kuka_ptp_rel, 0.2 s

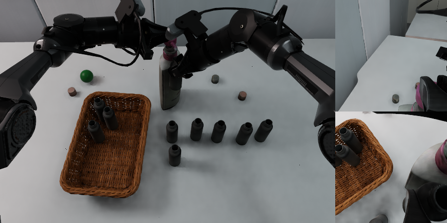R joints 23 120 -102 30 50 -40, 455 -16 201, 30 57 -77, 75 -63 -18, 30. L joints -13 128 -107 92 -58 -78, 502 9 266, 33 -90 -29, -94 -34 1, 9. Camera 3 2 696, 55 1 -84, 0 -100 -1

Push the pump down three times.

R: GRIP(19.7)
L: PTP_REL {A1 0.00, A2 0.67, A3 1.16, A4 -1.44, A5 0.19, A6 1.66}
L: GRIP(8.6)
